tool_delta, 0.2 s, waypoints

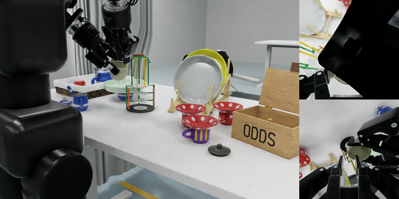R -78 101 868, 5 88 47, -69 -31 65, 27. L -94 136 901, 70 71 -2, -27 24 -93, 59. Camera 304, 0 26 97, 100 0 0

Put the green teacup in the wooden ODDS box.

R504498517498498501500 L500500500500500500459
